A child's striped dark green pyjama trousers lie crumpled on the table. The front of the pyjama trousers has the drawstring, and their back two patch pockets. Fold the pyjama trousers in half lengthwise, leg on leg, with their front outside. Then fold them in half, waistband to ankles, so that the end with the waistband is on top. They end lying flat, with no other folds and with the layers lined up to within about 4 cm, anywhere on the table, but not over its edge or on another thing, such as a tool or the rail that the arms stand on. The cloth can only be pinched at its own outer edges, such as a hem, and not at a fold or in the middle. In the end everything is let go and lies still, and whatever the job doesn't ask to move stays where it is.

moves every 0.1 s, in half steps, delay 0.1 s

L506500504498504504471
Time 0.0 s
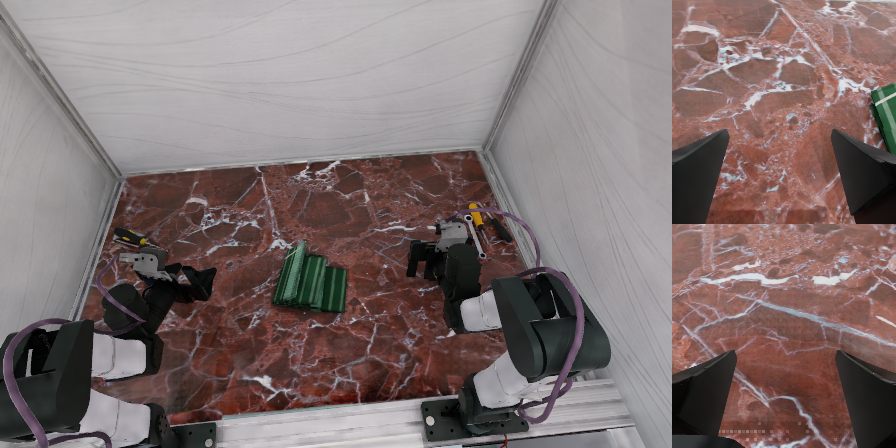C556 R556704371491538592600505508089 L417691356525515596596482478089

L513498507493510509471
L529492516486522521460
L546476528484536531471
L559458535485548537477
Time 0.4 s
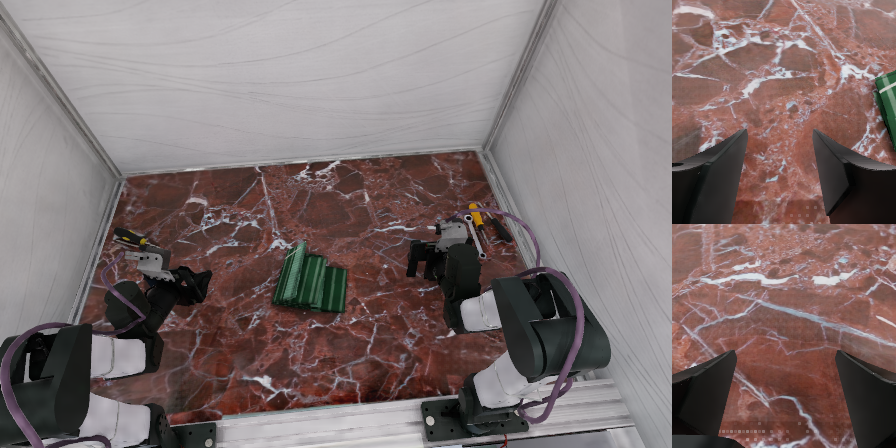C556 R556704371491538592600505508089 L419693357528523593596486474040

L568464525479554540492
L572482506473558540500
L575490494469560540500
L576488482471564538500
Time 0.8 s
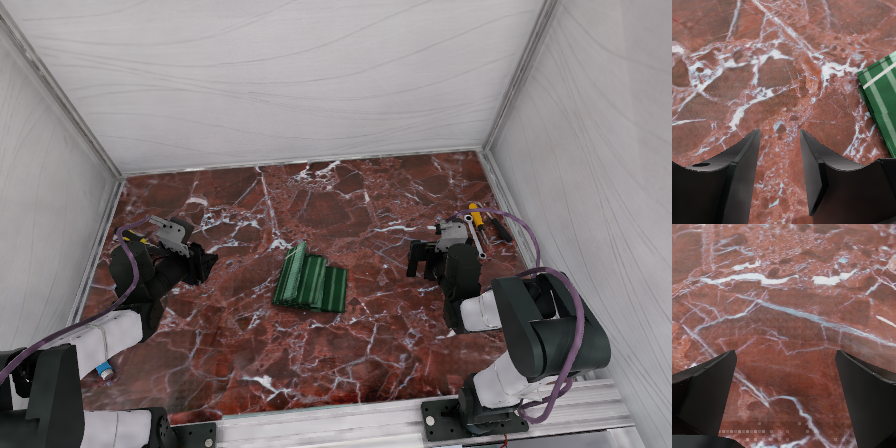C556 R556704371491538592600505508089 L427687363544538582588500453033

L576486476475566536500
L577496466477568532500
L578508458476570528500
L578514450476572524500
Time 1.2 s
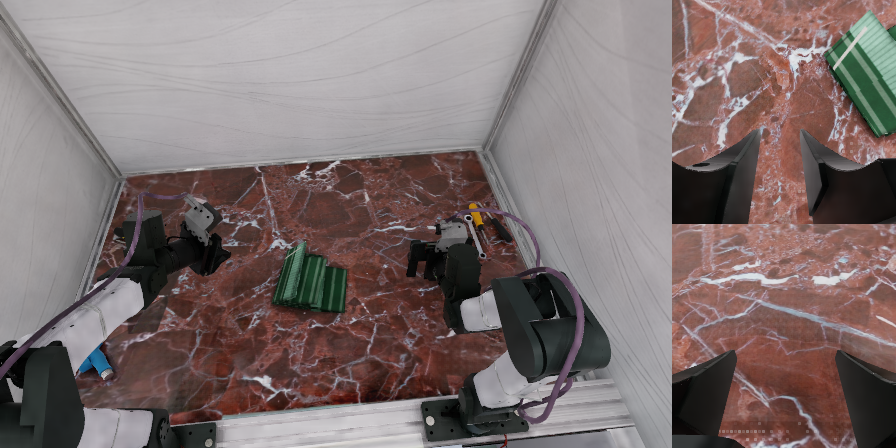C556 R556704371491538592600505508089 L436684362555552565573508432033

L578510448480574521500
L579506442485576515500
L579506436487576511500
L578510430487578507500
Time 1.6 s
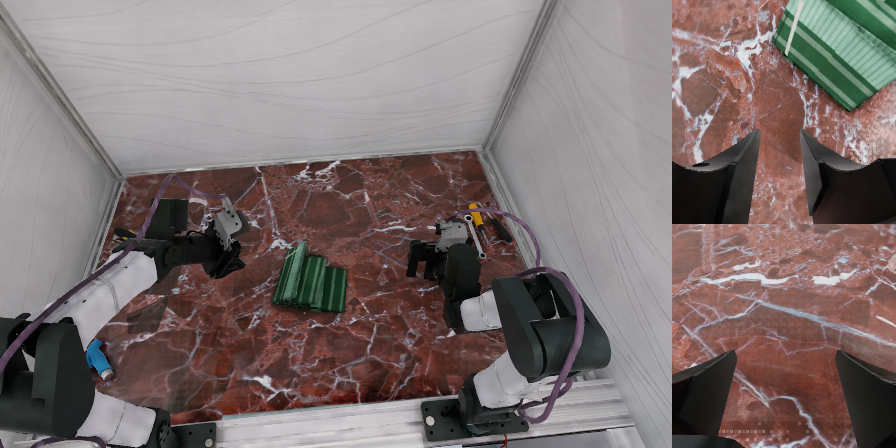C556 R556704371491538592600505508089 L446687357565565540547507412033

L578512426488578503500
L576514422488578499500
L575516418488576495500
L562508429491562491500
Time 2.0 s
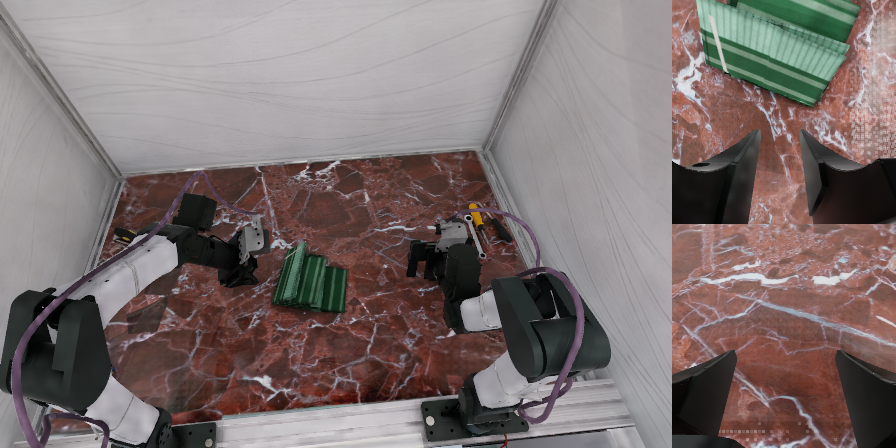C556 R556704371491538592600505508089 L455692348569571512514502401033

L551500442491550489500
L535488463495532488500
L526478480497520488500
L521476486497514488500
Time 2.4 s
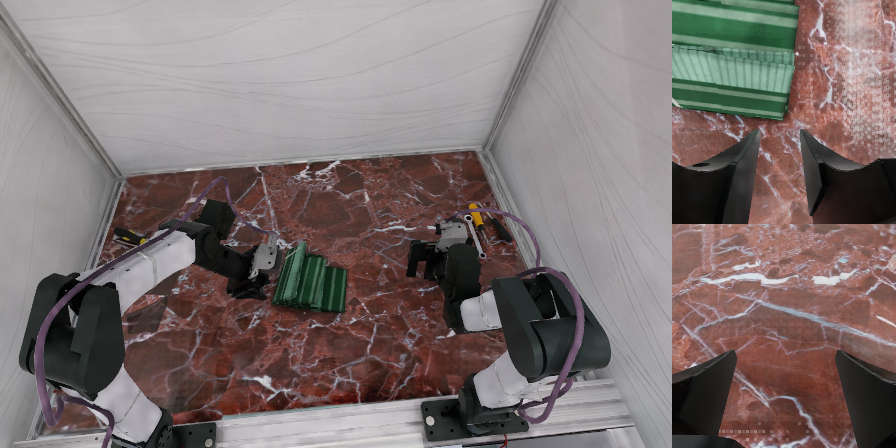C556 R556704371491538592600505508089 L460696341569572494492499400033

L521474490497510488500
L521474492497508488500
L521476492497506488500
L519480493497506490500
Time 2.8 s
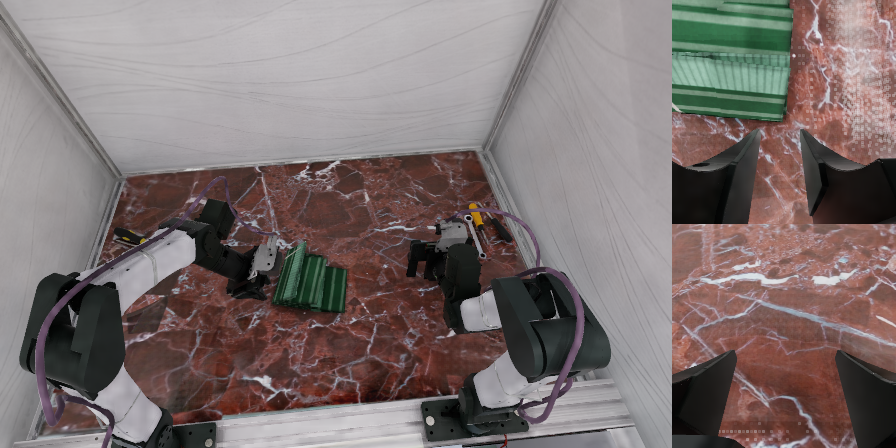C556 R556704371491538592600505508089 L461695341570571493490499400033

L515486493497504492500
L508494495
L502498496
hold
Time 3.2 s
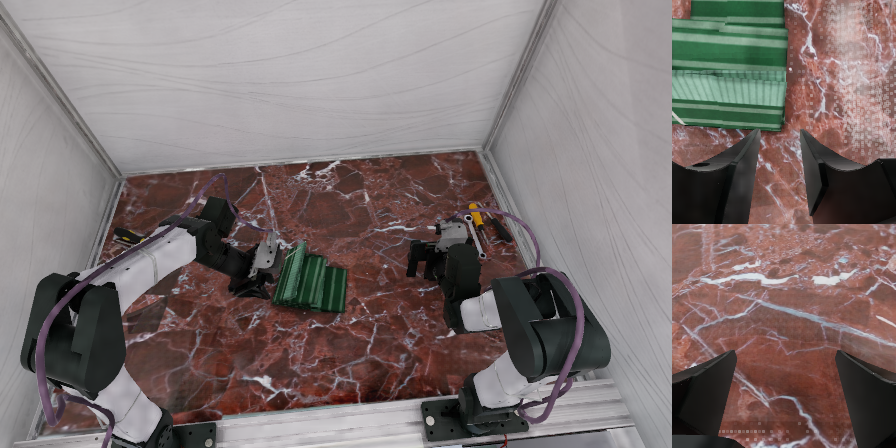C556 R556704371491538592600505508089 L463692340573567490488498401033

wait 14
L506514498500502502500
L512526499500506500500
L520536500500508500500
L524540500502510500500
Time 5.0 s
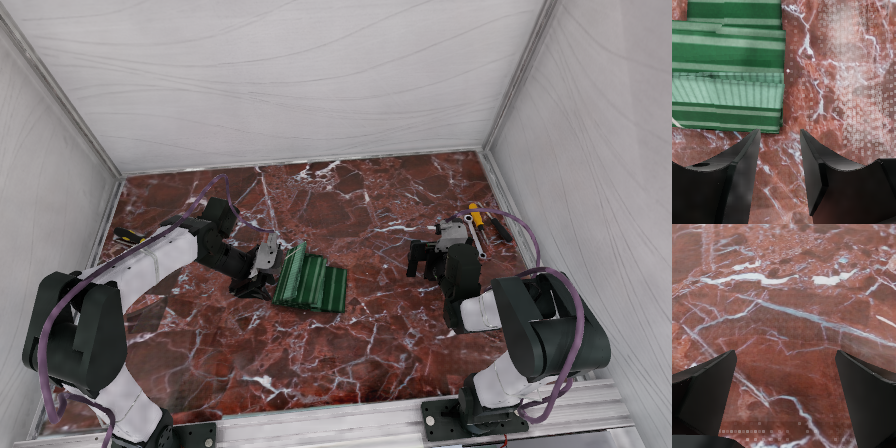C556 R556704371491538592600505508089 L464694340573567488487497401033

L524536502504510498500
L520526502504508498500
L516524501504504498500
L516520497
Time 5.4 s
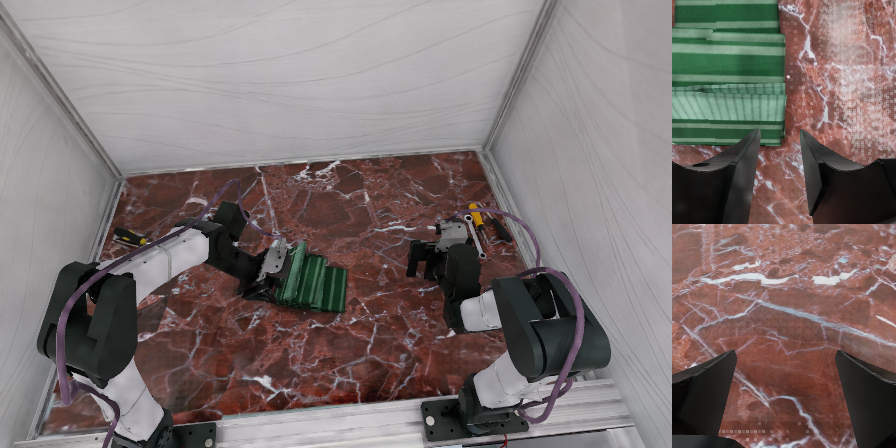C556 R556704371491538592600505508089 L467698340572567486483497401033

L516522495
L514520495502502498500
L514520497
L512520497
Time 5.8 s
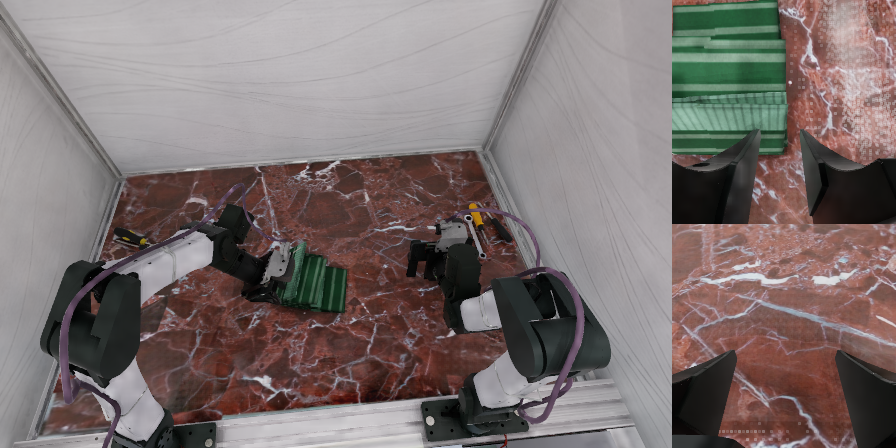C556 R556704371491538592600505508089 L469700340573567486482499402033

L510516495
L509514493
L504512494
L502510494
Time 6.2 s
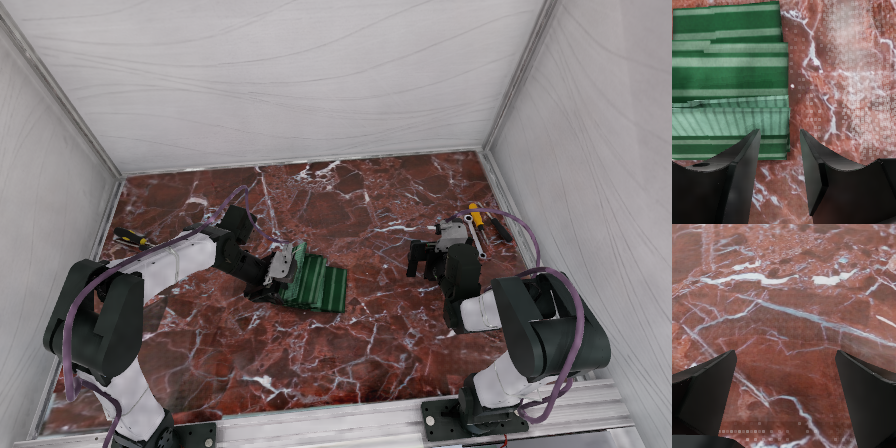C556 R556704371491538592600505508089 L470701340573567486481500402033

L502510494
L503510492
L502510494
L502506496
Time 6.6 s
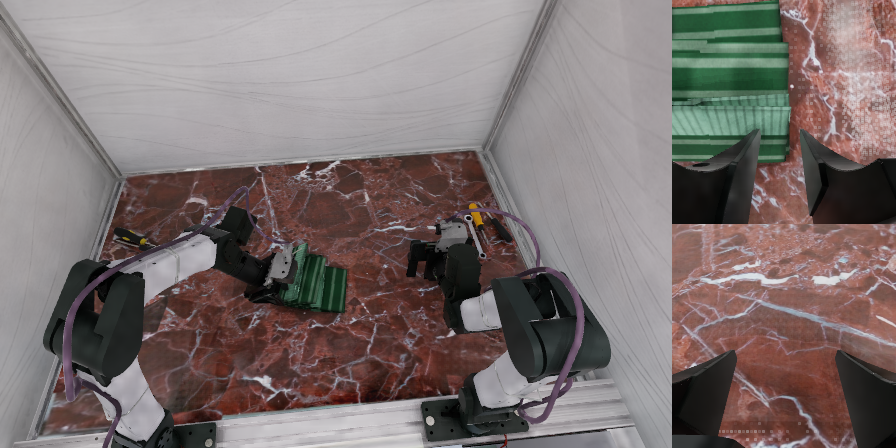C556 R556704371491538592600505508089 L470701340573567486482499402033

hold
hold
hold
hold
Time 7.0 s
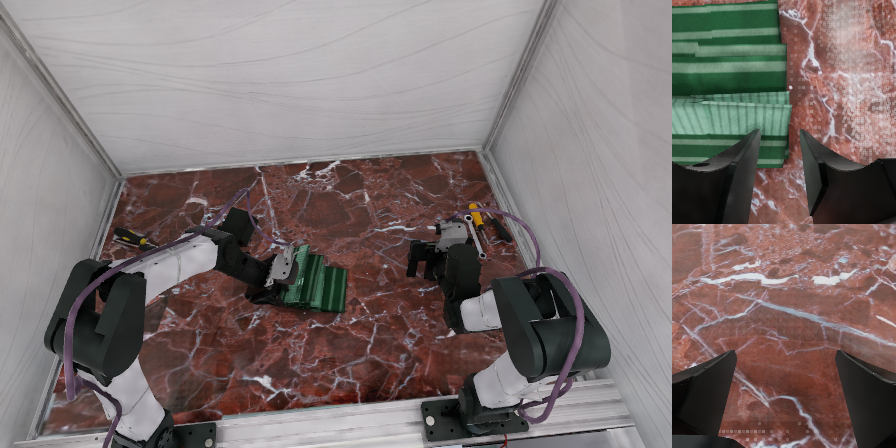C556 R556704371491538592600505508089 L470702340573567486482499402033

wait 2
L502500498
L502502498500502500468
L502502498500502500468
L500500500500500500480
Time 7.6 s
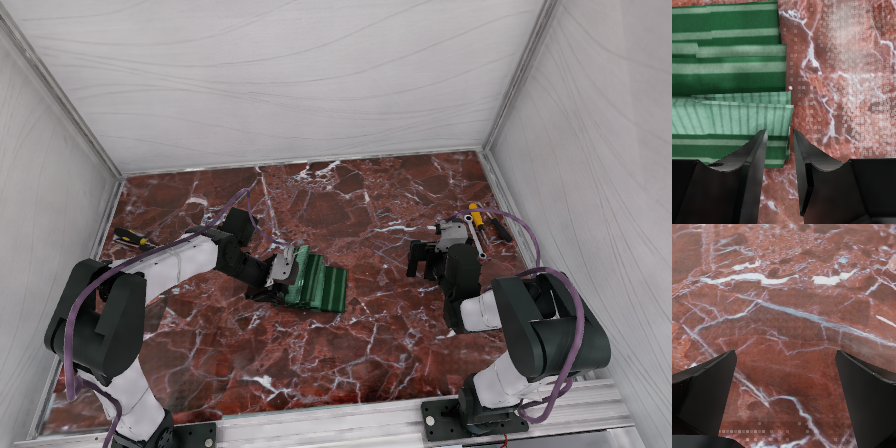C556 R556704371491538592600505508089 L470702339573567486482499402013

L500500500500500500489
L500498500500500500489
L500498500500500500489
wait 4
L500482500
L500466502
L512436523508494505490
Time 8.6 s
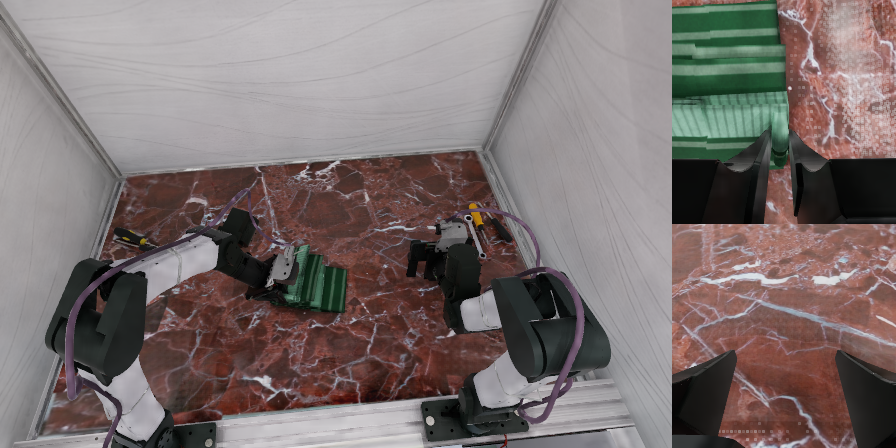C556 R556704371491538592600505508089 L470702339573567485482498402013

L524408546515486507490
L538384571525478510490
L544370584531470512490
L547366590535462511490
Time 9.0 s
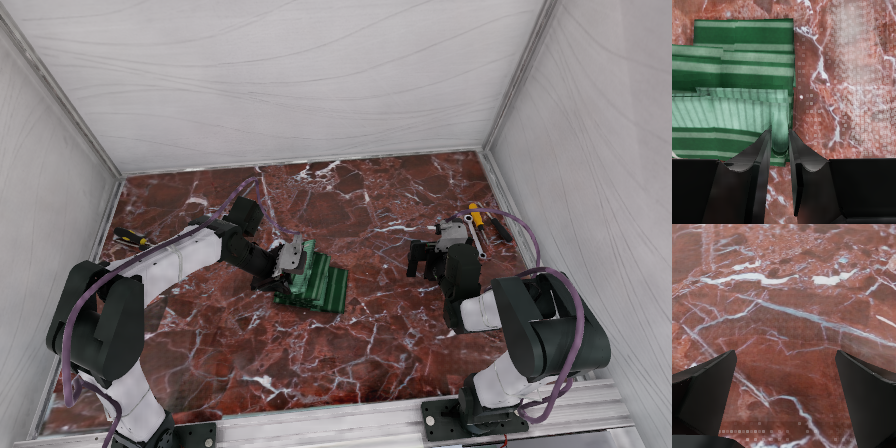C556 R556704371491538592600505508089 L476692345570571493487503401013

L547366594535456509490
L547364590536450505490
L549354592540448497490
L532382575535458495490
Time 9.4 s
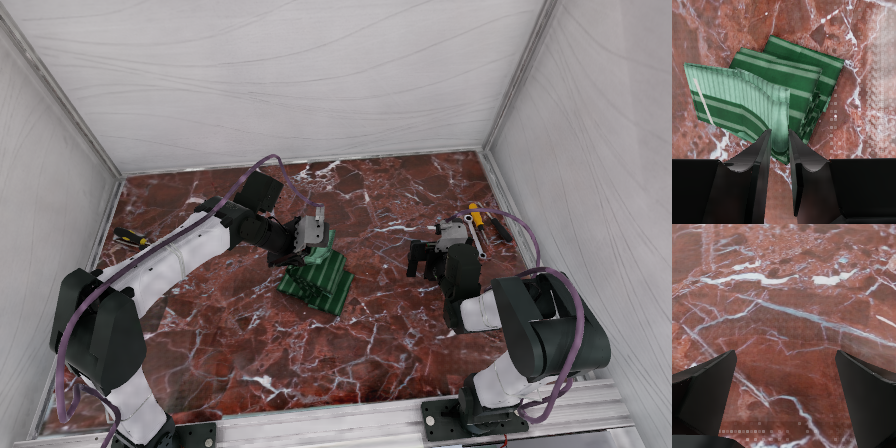C556 R556704371491538592600505508089 L484678355566574513503514401013

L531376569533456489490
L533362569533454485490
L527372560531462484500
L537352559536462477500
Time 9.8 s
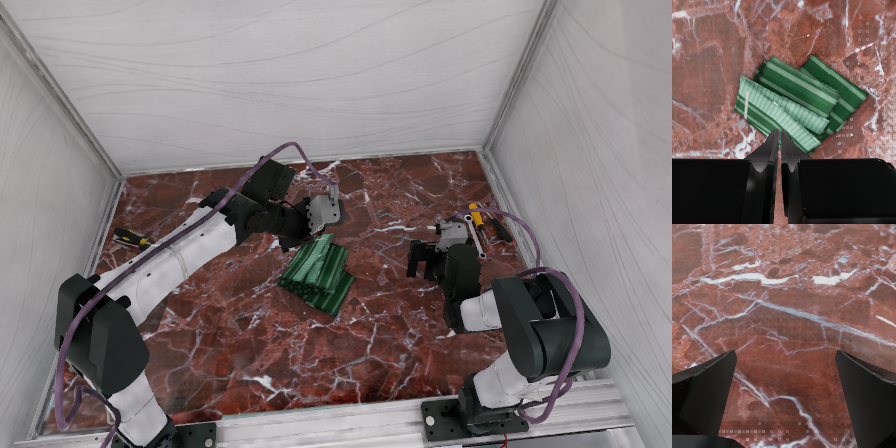C556 R556704371491538592600505508089 L490667361564571530519523405000

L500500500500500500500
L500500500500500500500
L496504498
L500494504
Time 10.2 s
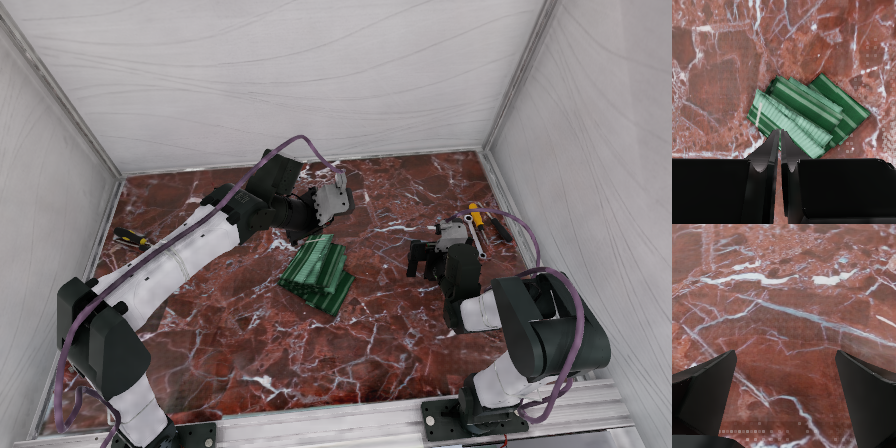C556 R556704371491538592600505508089 L492665361564570531522523405000

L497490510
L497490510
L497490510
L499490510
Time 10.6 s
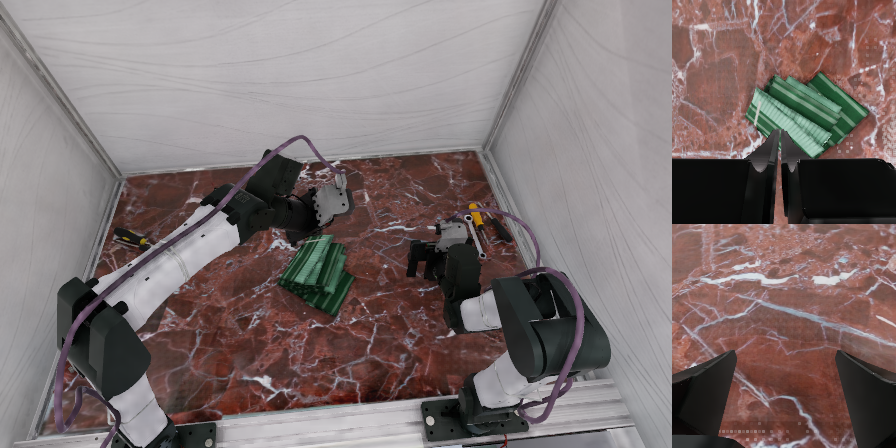C556 R556704371491538592600505508089 L492665361564570531521523405000

L501490508
L495502508504506504532
L489514507501510508532
L471544506496524520527
L455570506490534529500
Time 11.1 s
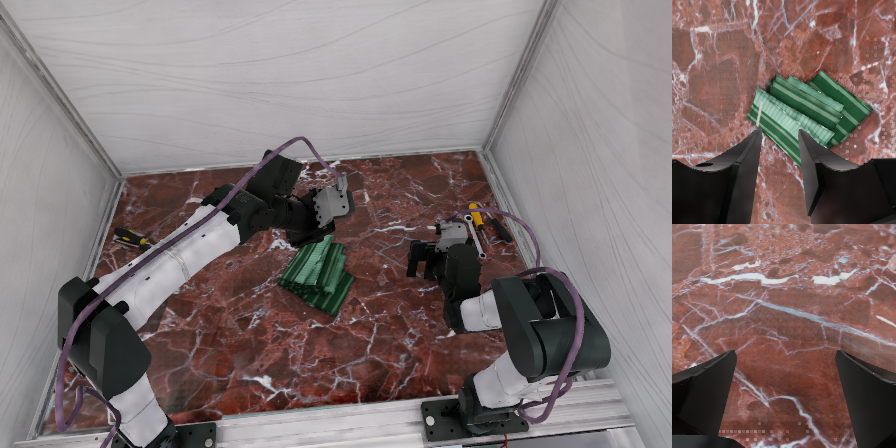C556 R556704371491538592600505508089 L492666361564571530517525405031

L440584503485544535500
L432590495483550535500
L431584479480558530500
L432578469476562526500
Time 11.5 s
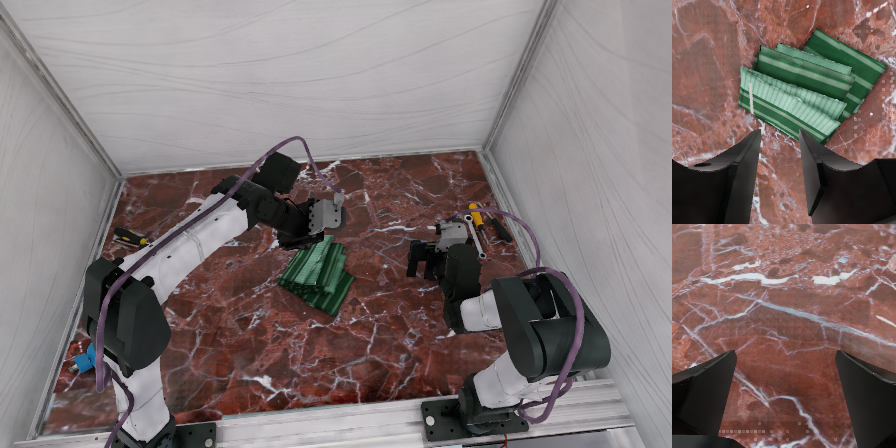C556 R556704371491538592600505508089 L483681363554583511493518402032

L435570465472564520500
L435566459471564516500
L445550456471552510500
L457534454475542506500
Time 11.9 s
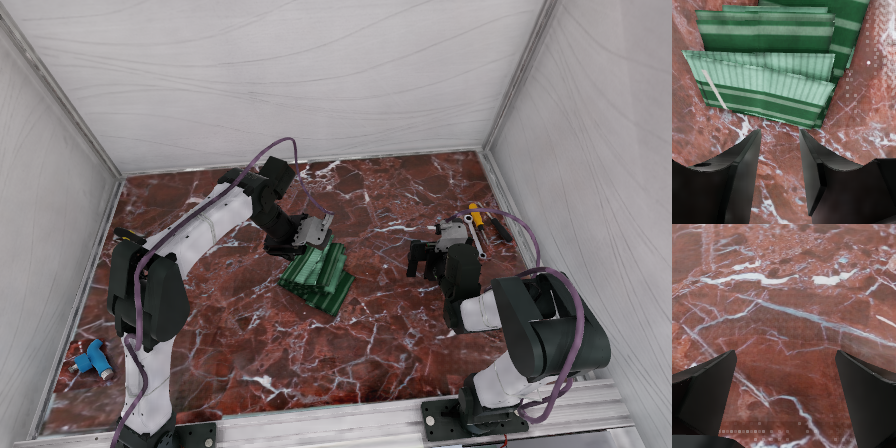C556 R556704371491538592600505508089 L475691362547588491468507406032

L475512462482528501500
L486496471486518499500
L492492477490510499500
L493492483490504499500
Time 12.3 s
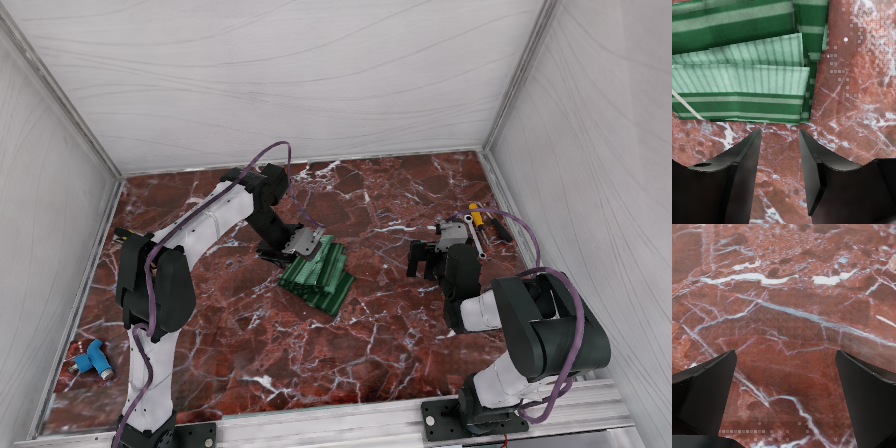C556 R556704371491538592600505508089 L472695359544588479454502411032

L491496483490500501500
L491496483490500501500
L491498485490498501500
L495498492492498499500
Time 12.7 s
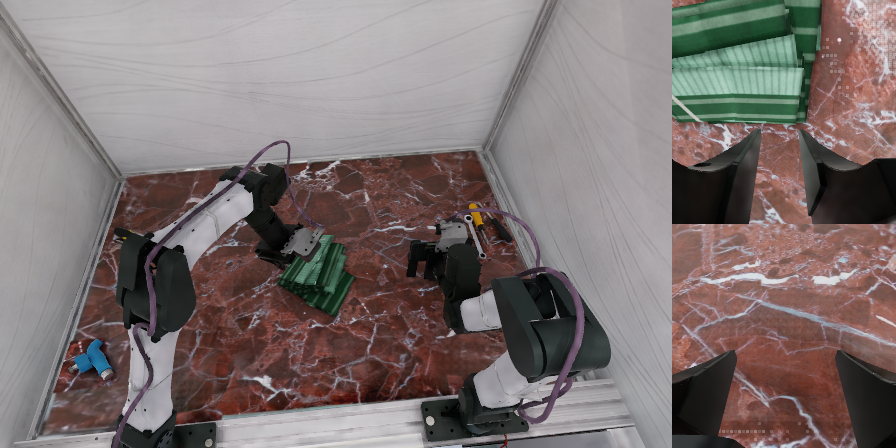C556 R556704371491538592600505508089 L471694357543587477453500412032

L496500494
hold
hold
hold
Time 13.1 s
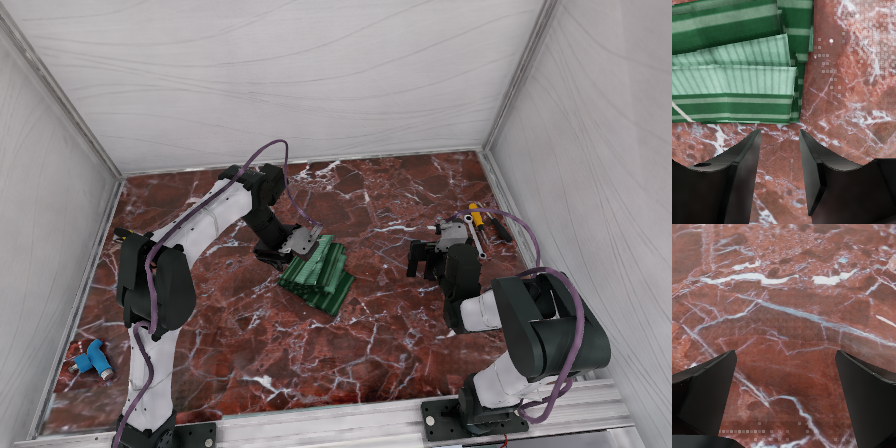C556 R556704371491538592600505508089 L471694356544586475454498411032

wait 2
L506510494500500502500
L513520489498502502500
L513520487
L513528485496500502500
L516534481494500504500
L518534479494500504500
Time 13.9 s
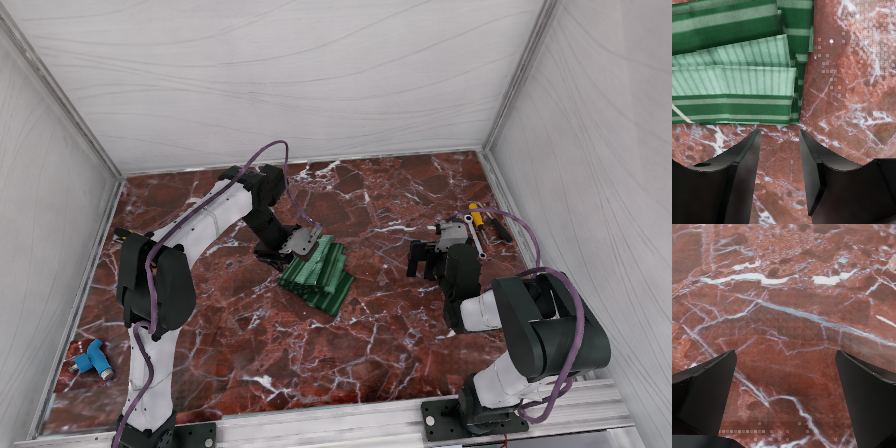C556 R556704371491538592600505508089 L471695356544586474454497411032

L522534482
L520534479
L515530483
L515530485
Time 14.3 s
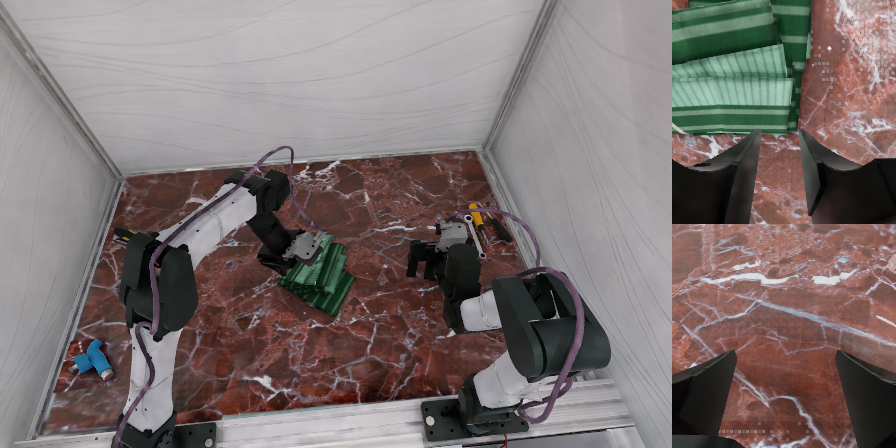C556 R556704371491538592600505508089 L472698354543586473453495412032

L517526487
L515524487
L513522487
L513516489
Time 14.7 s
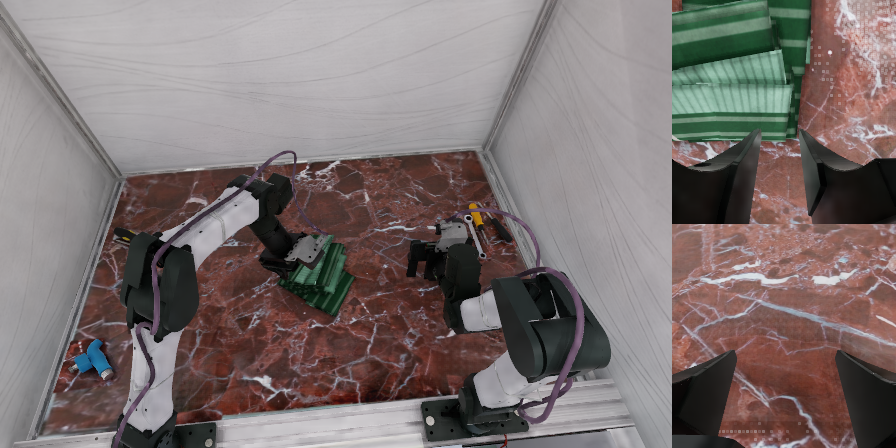C556 R556704371491538592600505508089 L473700354543586473453496412032

L511514489
L509514489
L509514489
L509512489
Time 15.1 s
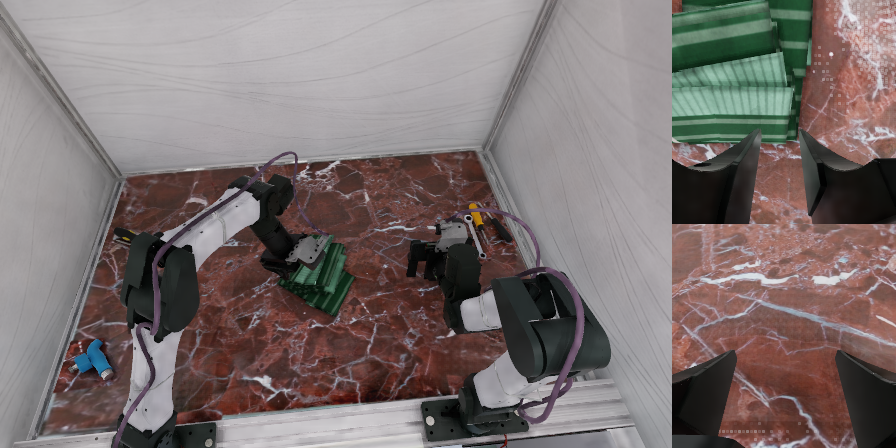C556 R556704371491538592600505508089 L473700354543586473454495412032

L506508494
L502504498
hold
hold
